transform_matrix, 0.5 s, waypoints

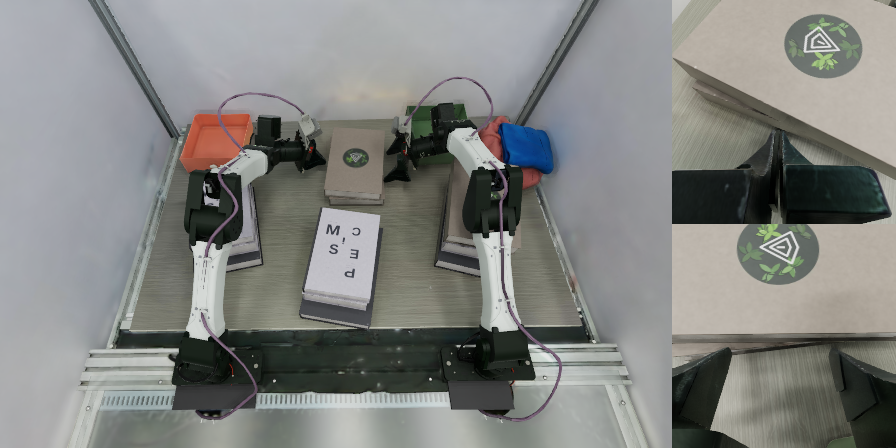R 555 -129 54, 13 89 -44, 99 -14 3, 92. L 572 70 59, 32 -87 -36, -94 -35 1, 0. Camera -112 24 853, 50 1 -87, -1 -100 -2
right matrix: 0.038 0.990 0.134 0.555 0.442 -0.137 0.886 -0.129 0.896 0.025 -0.443 0.054; gripper: 0.092
left matrix: 0.137 -0.936 0.324 0.572 -0.334 -0.351 -0.875 0.070 0.933 0.012 -0.360 0.059; gripper: 0.000

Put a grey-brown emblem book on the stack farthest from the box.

right matrix: 0.055 0.991 0.124 0.551 0.431 -0.136 0.892 -0.130 0.901 0.005 -0.434 0.060; gripper: 0.093
left matrix: 0.129 -0.933 0.337 0.574 -0.328 -0.361 -0.873 0.070 0.936 0.002 -0.353 0.059
